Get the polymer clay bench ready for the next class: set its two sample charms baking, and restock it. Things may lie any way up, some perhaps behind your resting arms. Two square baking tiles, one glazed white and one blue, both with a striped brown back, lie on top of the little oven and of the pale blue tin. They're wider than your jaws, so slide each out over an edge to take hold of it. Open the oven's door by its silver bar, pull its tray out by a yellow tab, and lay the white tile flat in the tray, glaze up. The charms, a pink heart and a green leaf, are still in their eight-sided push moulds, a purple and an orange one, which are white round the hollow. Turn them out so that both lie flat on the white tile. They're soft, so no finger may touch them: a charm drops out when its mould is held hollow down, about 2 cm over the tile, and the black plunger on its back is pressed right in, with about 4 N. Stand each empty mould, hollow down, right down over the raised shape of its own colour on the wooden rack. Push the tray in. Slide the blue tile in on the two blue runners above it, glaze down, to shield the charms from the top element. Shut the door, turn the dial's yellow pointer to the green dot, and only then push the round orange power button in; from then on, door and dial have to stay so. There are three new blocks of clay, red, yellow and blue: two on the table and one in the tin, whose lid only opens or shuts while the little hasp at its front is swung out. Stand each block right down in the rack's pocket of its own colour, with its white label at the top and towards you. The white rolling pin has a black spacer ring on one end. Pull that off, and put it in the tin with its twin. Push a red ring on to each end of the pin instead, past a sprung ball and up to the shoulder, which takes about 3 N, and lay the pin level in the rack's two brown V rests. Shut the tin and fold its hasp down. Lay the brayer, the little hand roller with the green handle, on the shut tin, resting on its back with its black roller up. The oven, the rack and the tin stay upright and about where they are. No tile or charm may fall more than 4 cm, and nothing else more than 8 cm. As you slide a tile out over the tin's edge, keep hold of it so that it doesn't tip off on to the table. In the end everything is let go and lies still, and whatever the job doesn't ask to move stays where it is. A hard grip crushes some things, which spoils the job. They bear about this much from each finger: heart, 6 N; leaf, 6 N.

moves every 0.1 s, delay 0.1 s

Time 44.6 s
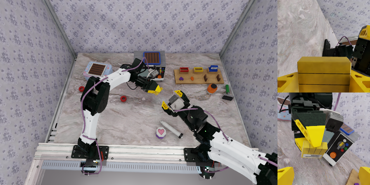C558 R528680355448513584570449551074 L517691369587529459513408464049

R485499506515500485500 L482485488475492508490
R483498506517500483500 L483488490475492508490
R484493507520500483500 L485489491474492509490
R485489507521501483500 L485489491473491509490
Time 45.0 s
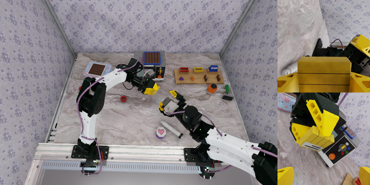C558 R523685356448516584557433548074 L513690369588527460522404484049

R485485508523501484500 L487488492474492509490
R485484508523500484500 L488488493475492509490
R485484508523500484500 L489488495476492509490
R485484507523500484500 L490488496477492509490
